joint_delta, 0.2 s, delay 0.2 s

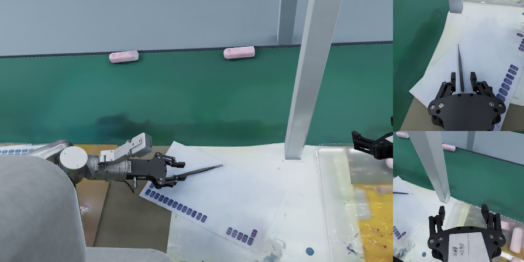R joints -21 42 56 -120 12 57 71, 366 -417 255, 76 33 -56, 41 -91 3, 70. L joints -35 45 68 -96 -38 8 -30, 383 -13 33, 20 -87 -45, -97 -23 1, 28. Camera 4 -198 830, 52 16 -84, 9 -99 -13

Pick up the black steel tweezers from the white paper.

L497480504517506501503499
